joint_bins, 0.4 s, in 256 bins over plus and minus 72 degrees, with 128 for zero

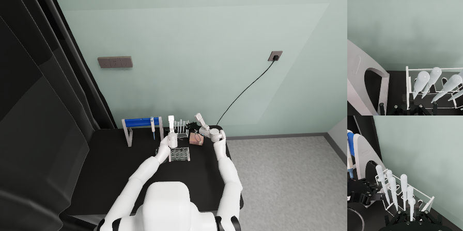R joints 55 27 -35 -53 30 21 39, 705 -147 213, 67 66 -34, 70 -71 1, 7. L joints -62 -11 52 -41 -63 27 50, 707 -9 152, 82 6 -57, 7 -100 0, 4. Camera -87 -31 1228, 66 0 -75, -2 -100 -1

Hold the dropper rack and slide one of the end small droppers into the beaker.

119 136 133 106 132 138 123 16 125 130 137 128 118 125 130 0
